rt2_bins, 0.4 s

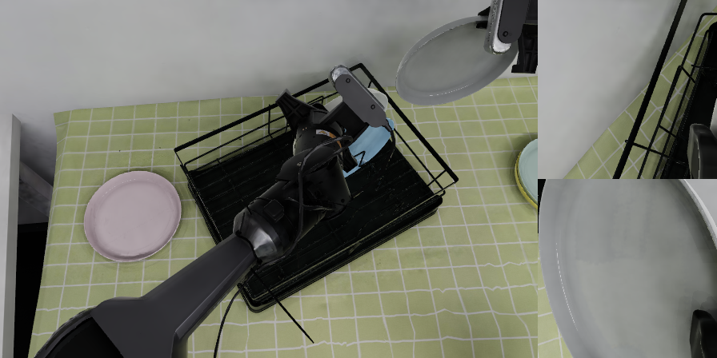R 500 -276 324, 63 23 -74, 77 -11 63, 9. L 427 -38 224, 78 -17 -60, -54 -67 -52, 10. Camera 89 66 732, 42 -4 -91, -8 -100 0

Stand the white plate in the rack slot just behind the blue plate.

0 128 128 128 128 128 128 255 127 129 113 128 128 128 255
